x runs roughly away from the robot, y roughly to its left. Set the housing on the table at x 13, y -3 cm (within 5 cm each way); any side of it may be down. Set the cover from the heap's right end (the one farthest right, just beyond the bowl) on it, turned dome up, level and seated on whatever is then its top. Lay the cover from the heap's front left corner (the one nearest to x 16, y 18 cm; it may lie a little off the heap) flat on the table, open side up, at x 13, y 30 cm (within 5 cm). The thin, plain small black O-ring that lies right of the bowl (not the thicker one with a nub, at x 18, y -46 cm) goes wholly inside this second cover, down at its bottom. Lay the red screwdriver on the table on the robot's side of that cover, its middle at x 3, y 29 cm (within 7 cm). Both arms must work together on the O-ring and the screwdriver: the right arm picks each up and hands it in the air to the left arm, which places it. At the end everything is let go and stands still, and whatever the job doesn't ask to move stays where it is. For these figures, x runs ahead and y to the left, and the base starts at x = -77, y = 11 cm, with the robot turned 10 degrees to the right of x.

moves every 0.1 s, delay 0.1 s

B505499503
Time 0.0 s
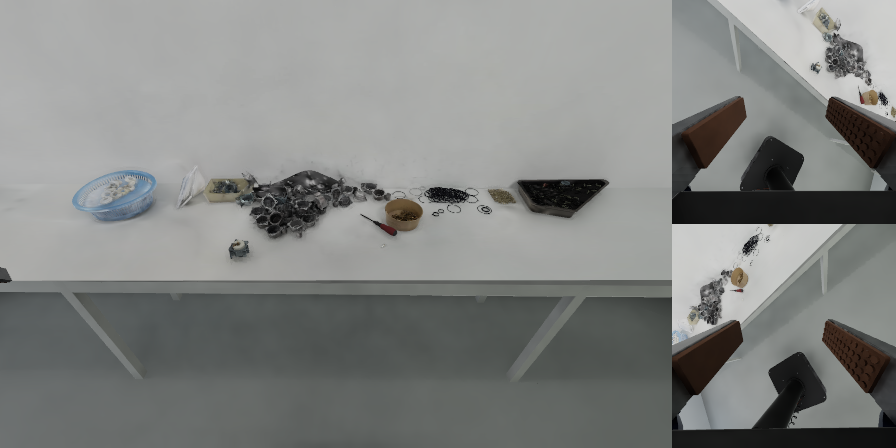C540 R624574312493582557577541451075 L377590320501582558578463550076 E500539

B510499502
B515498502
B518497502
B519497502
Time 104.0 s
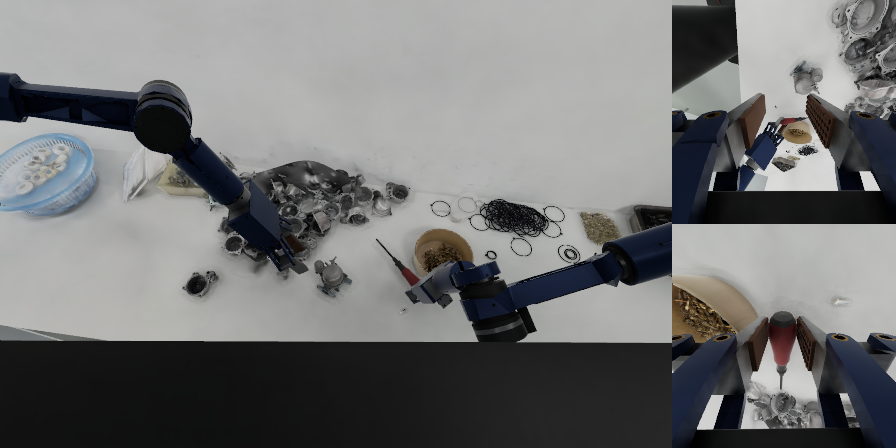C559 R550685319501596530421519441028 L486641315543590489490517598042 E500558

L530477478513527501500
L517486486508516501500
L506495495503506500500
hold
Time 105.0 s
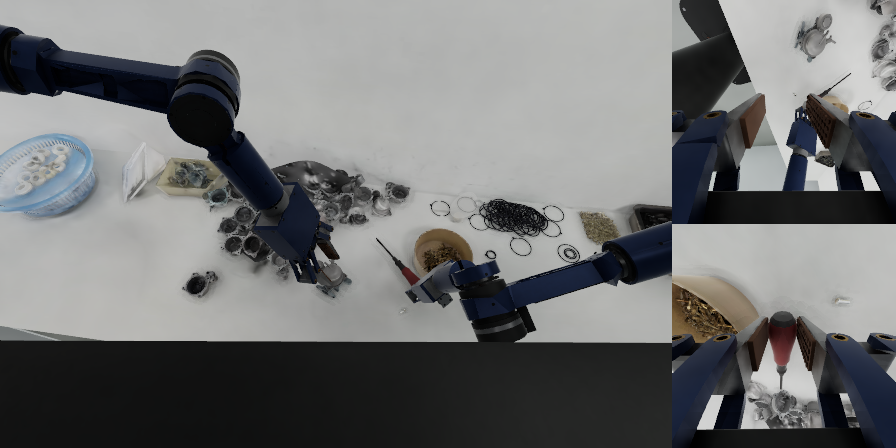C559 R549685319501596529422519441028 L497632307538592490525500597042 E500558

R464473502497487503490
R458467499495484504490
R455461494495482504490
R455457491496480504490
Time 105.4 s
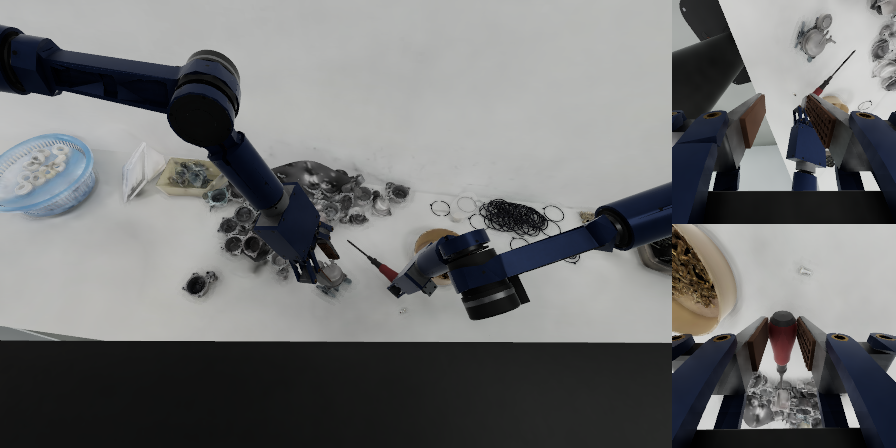C559 R534673318492597521436511424028 L497632307538592490525500597042 E500558

R458457484496480503490
R464457482497481503490
R470461479498482502490
R478468481499485501490
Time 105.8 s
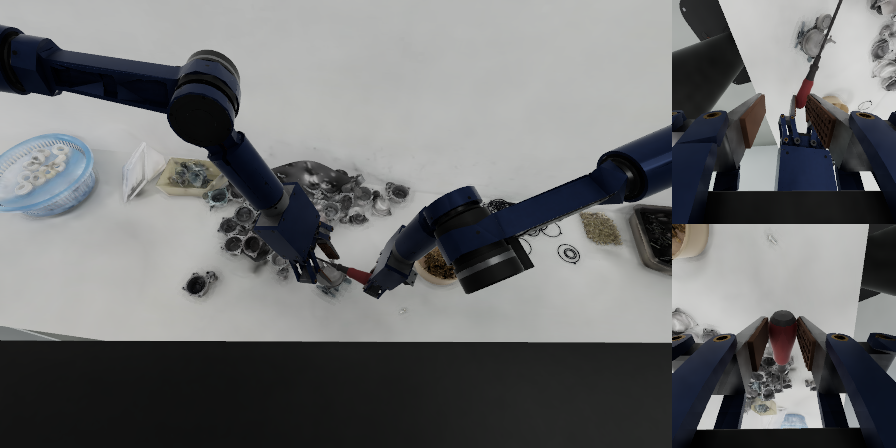C559 R515653309482598510464503407028 L497632307538592490525500597042 E500558

R485476484499488501490
R492485492499493501490
R497495498
hold
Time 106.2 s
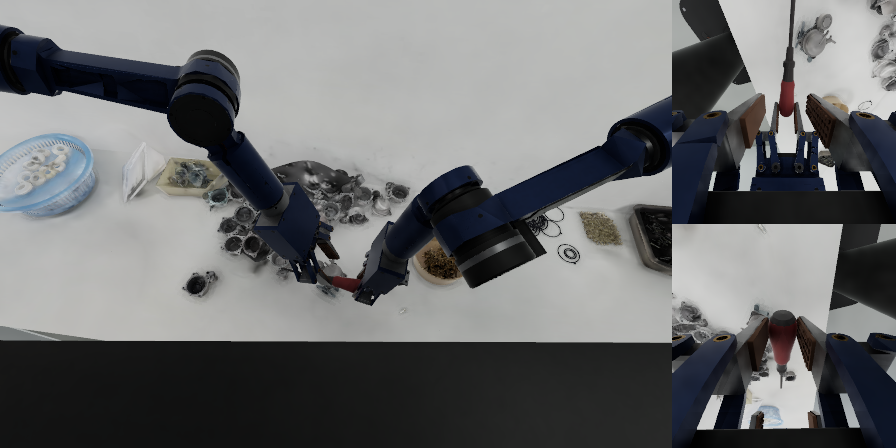C559 R511646304480598505475500403028 L497632307538592490525500597042 E500558

hold
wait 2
L505515500
L514542499
L515547496
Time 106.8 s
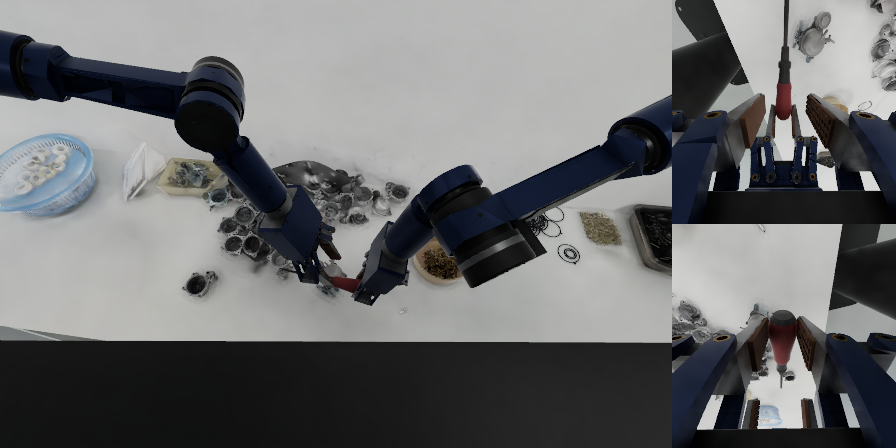C559 R511646304480598505475500403028 L499638308538592491525499597042 E500558

L506524494
L500505497
hold
hold
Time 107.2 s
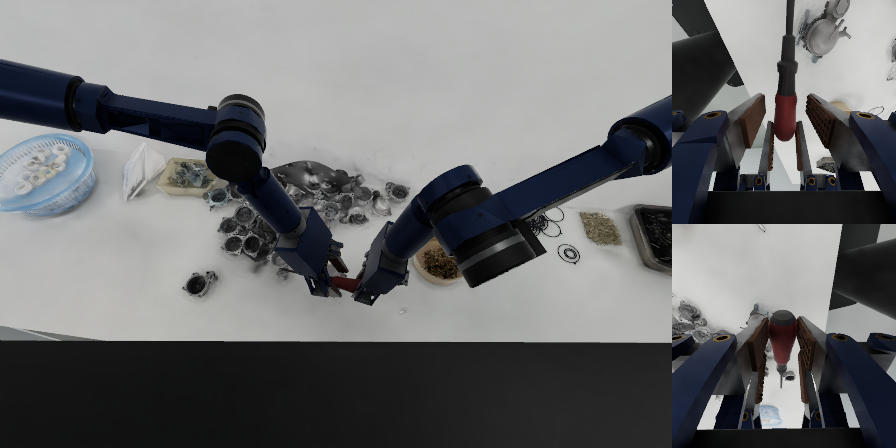C559 R511646304480598505475500403028 L502647306538592490525500597042 E500558

hold
L501500500500500500460
L500500500500500500460
L500500500500500500469
L500500500500500500476
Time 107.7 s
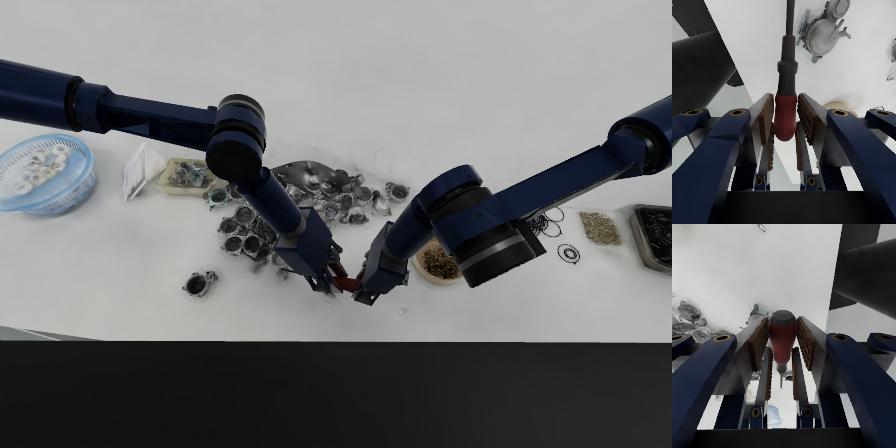C559 R511646304480598505475500403028 L502647306538592490525500597025 E500558

L500500500500500500476
L500500500500500500476
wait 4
R500500500500500500537
R500500500501500500537
R500500500500500500533
R500500499500500500514
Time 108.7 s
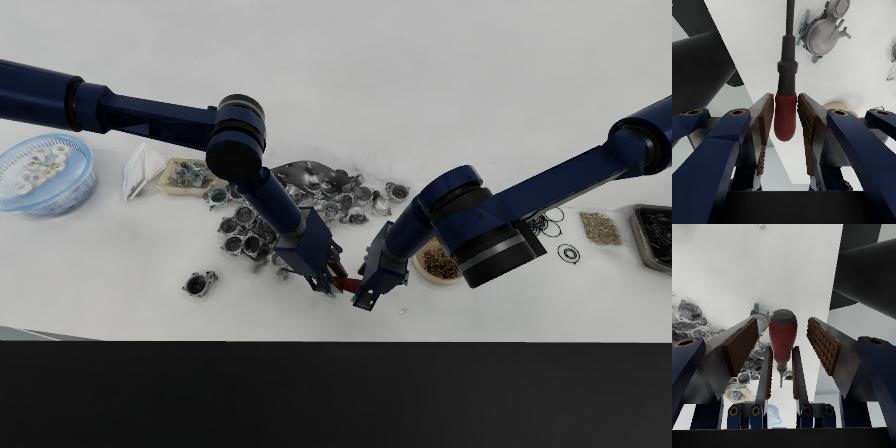C559 R511646304480598505476500403061 L502647306538592490525500597025 E500558

hold
hold
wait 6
L497503501
L487511506499499498490
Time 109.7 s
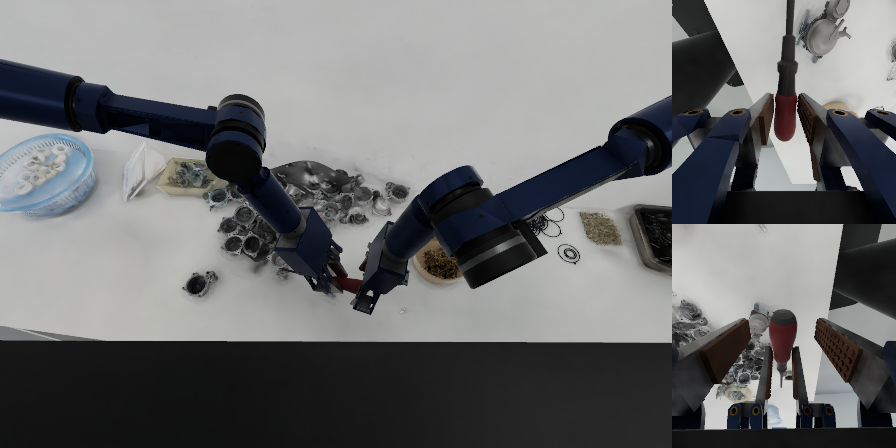C559 R511646304480598506476501403063 L501647306538592490525500597025 E500558

L473522510498497497490
L457533511497495497490
L442541510497495497490
L428546507499494498490
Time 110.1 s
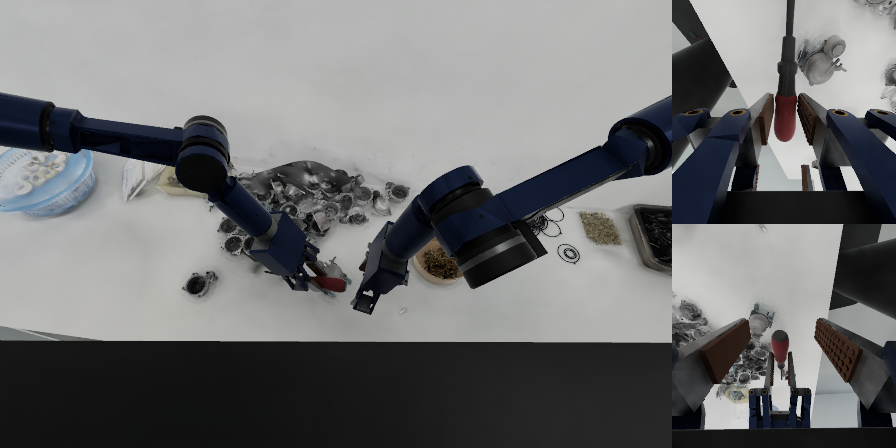C559 R511646304480598506476501403063 L488657310543590490522501598025 E500558

L417550495499494500490
L410549485499495502490
L408544477500495504490
L412536472501496506490
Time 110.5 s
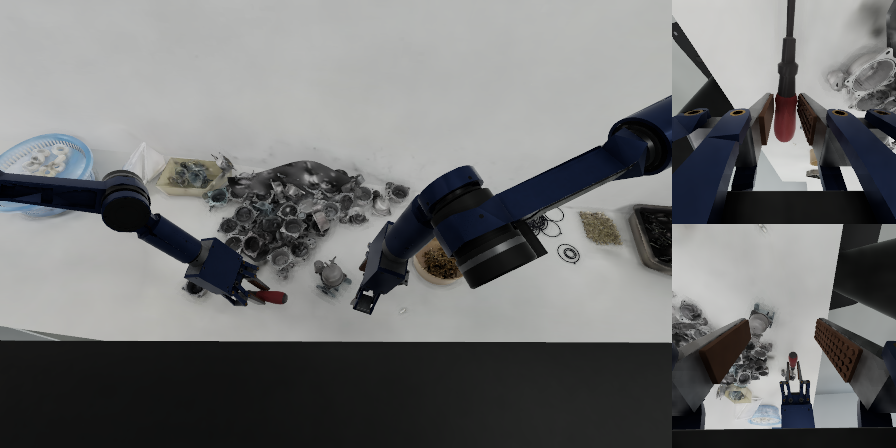C559 R511646304480598506476501403063 L449679306544590494514500599025 E500558

L425527469500498506490
L441518474500499505490
L465509483500499504490
L485503493
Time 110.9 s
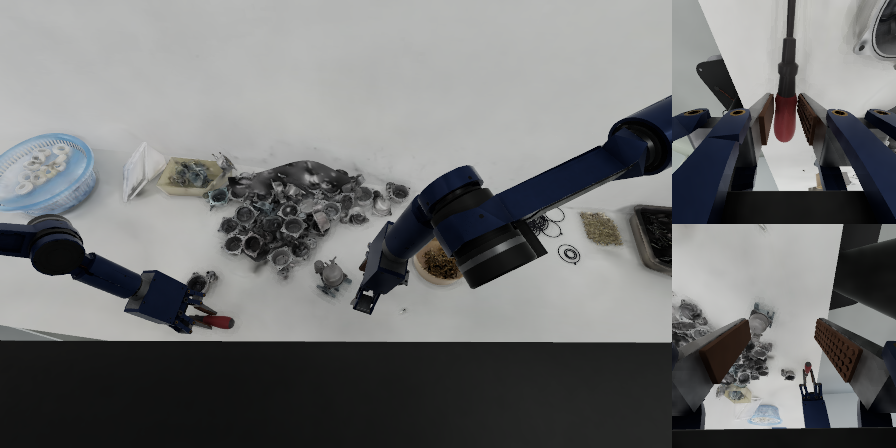C559 R511646304480598506476501403063 L426687297538592495513500599025 E500558

L497501499
hold
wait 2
L500506500
L501512500
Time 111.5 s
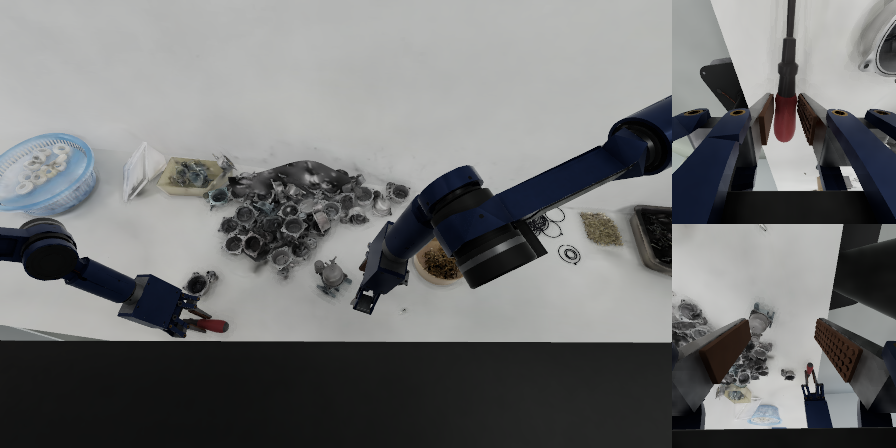C559 R511646304480598506476501403063 L424688296537593496512500599025 E500558

L501513499
L500508499
L500504499
L500504500
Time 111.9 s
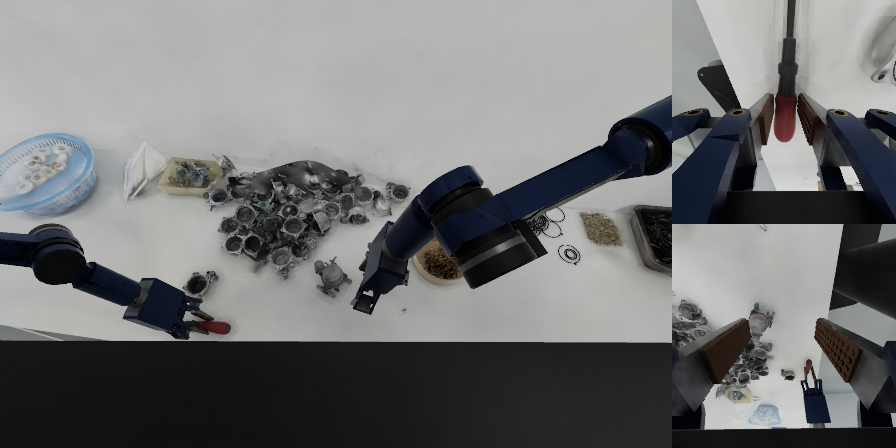C559 R511646304480598506476501403063 L424692296537593496512500599025 E500558

L500504500
L500503500
L500501500500500500520
L500500500500501500520
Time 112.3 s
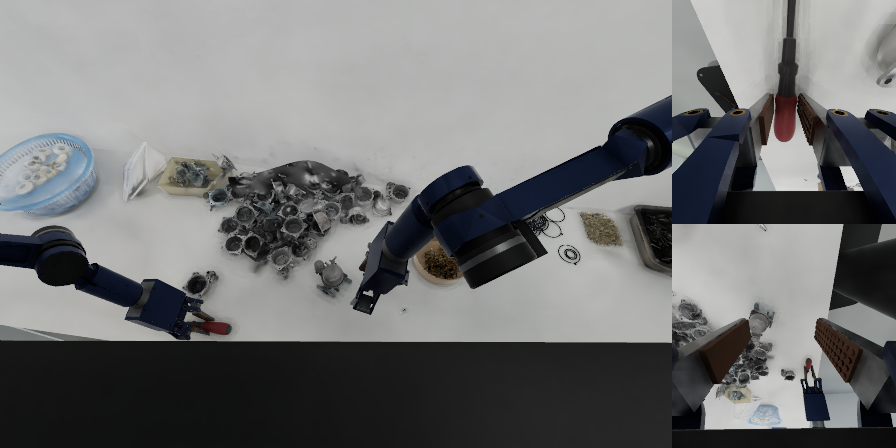C559 R511646304480598506476501403063 L424693296537593496512500599025 E500558

L500500500500501500518
L500500500500500500505
hold
hold
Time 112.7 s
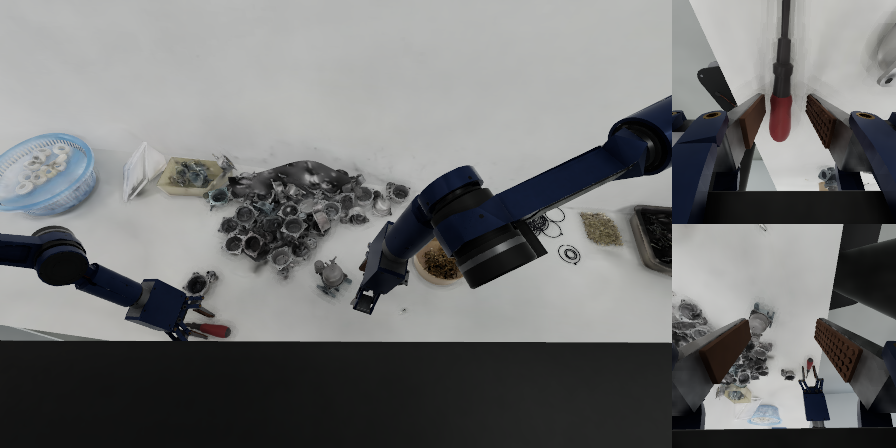C559 R511646304480598506476501403063 L424693296537593495513500599042 E500558

hold
L500494500
L500488500
L500487501
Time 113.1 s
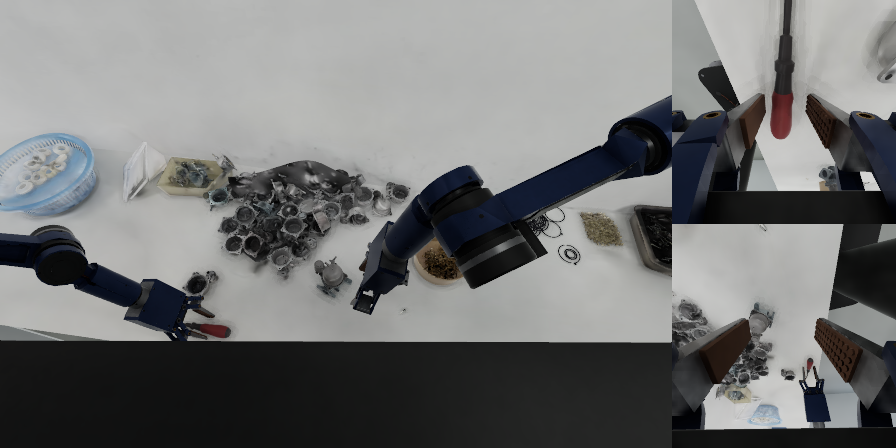C559 R511646304480598506476501403063 L424692295537593495513500599042 E500558

L500487501
L500489501
L499488501
L499487500
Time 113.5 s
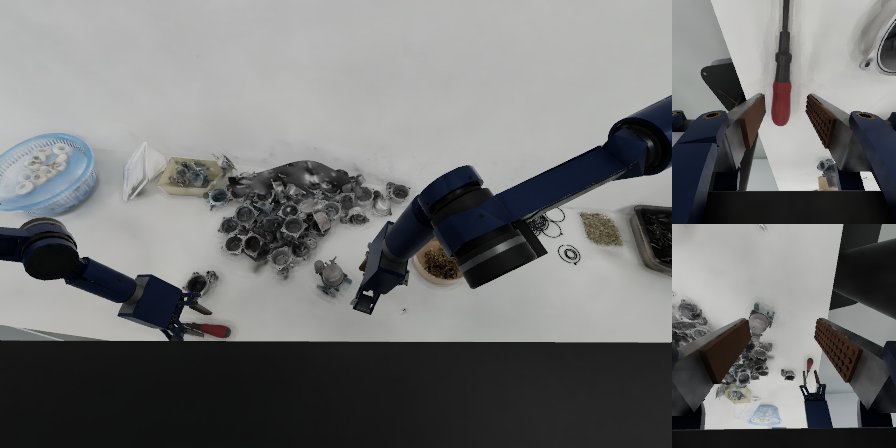C559 R511646304480598506476501403063 L424686295537593495513500599042 E500558

L500487500
L500486501
L500488501
L500495500
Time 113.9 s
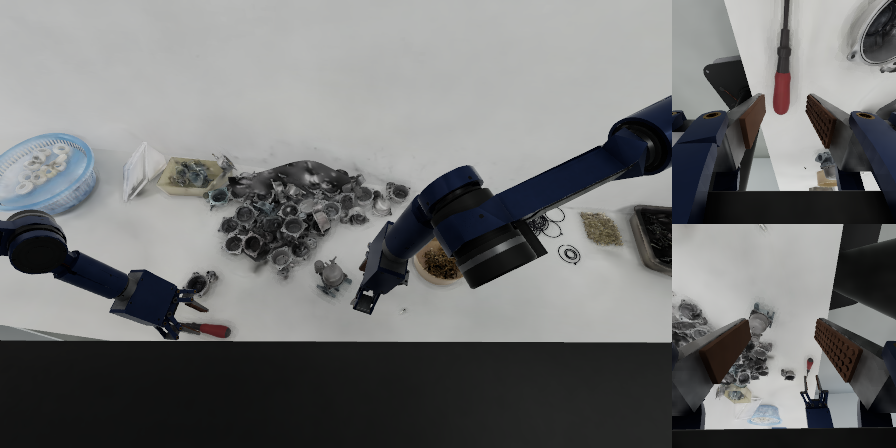C559 R511646304480598506476501403063 L424681295537593495513500599042 E500558

hold
hold
hold
hold
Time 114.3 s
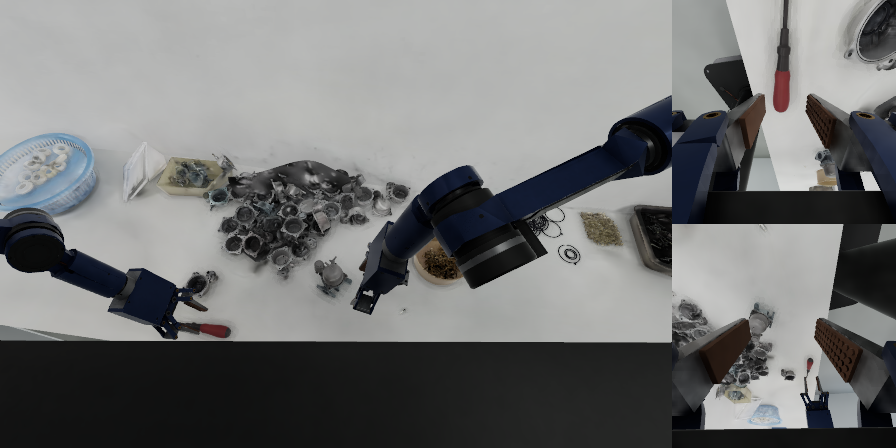C559 R511646304480598506476501403063 L424680295537593495513500599042 E500558

hold
hold
hold
hold
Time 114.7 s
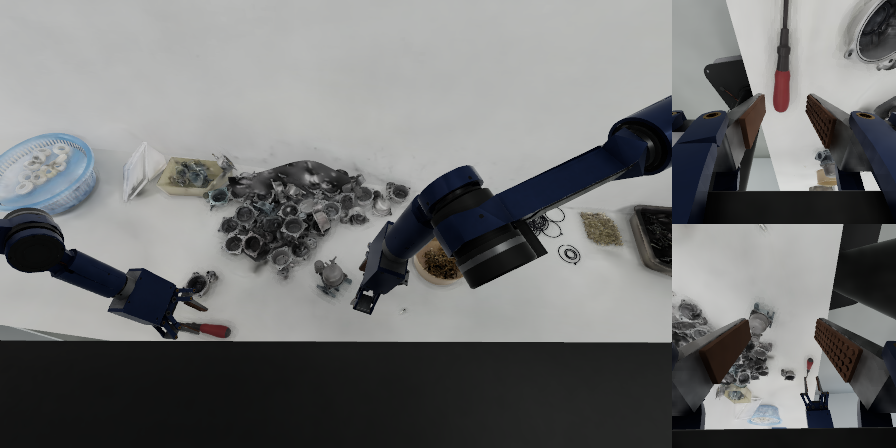C559 R511646304480598506476501403063 L424680295537593495513500599042 E500558

hold
hold
hold
hold
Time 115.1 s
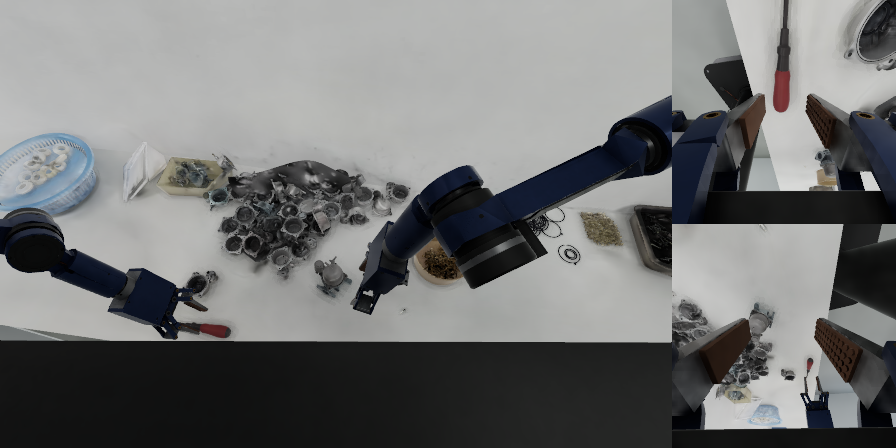C559 R511646304480598506476501403063 L424680295537593495513500599042 E500558

hold
